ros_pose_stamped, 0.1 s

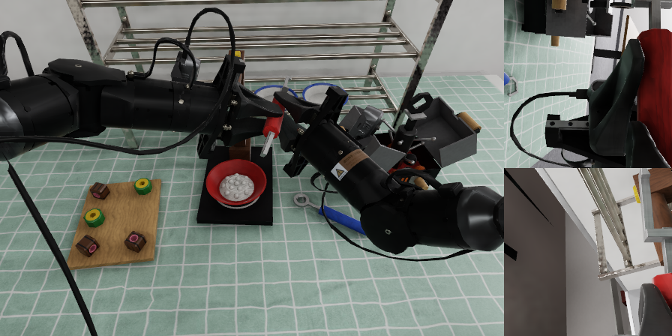R 382 -22 258, 82 56 14, -8 35 -93, 20. L 339 0 269, 26 -90 -35, 8 -35 94, 19. Camera 0 29 528, 69 -2 -72, -3 -100 -1
right_pose: {position: {x: 0.3816, y: -0.0218, z: 0.2575}, orientation: {x: -0.521, y: 0.400, z: -0.233, w: 0.717}}
right_gripper: {position: 0.0197}
left_pose: {position: {x: 0.3389, y: -0.0005, z: 0.2689}, orientation: {x: 0.816, y: 0.105, z: 0.085, w: 0.562}}
left_gripper: {position: 0.0195}

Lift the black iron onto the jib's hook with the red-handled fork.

right_pose: {position: {x: 0.3816, y: -0.0217, z: 0.2575}, orientation: {x: -0.521, y: 0.400, z: -0.233, w: 0.717}}
right_gripper: {position: 0.0000}
left_pose: {position: {x: 0.3387, y: -0.0005, z: 0.2690}, orientation: {x: 0.816, y: 0.106, z: 0.085, w: 0.562}}
left_gripper: {position: 0.0328}
